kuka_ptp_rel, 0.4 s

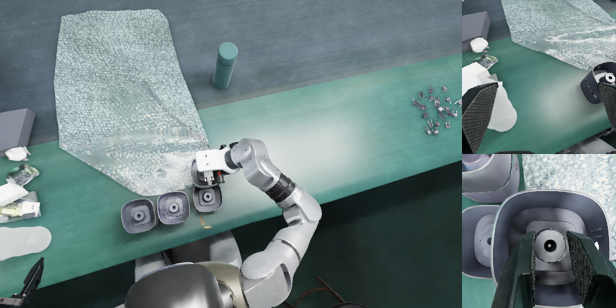R joints -38 -54 24 -14 10 43 74, 258 -106 87, 3 58 -82, 99 -11 -4, 24. L joints 35 63 100 -36 -58 85 -64, 160 279 258, 75 -32 -58, -36 -93 6, 82. Camera 144 -33 847, 18 -20 -96, -27 -95 14

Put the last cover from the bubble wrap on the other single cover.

R: PTP_REL {A1 5.36, A2 -2.16, A3 -3.62, A4 -5.89, A5 1.50, A6 1.50, A7 -1.51}
R: GRIP(7.0)
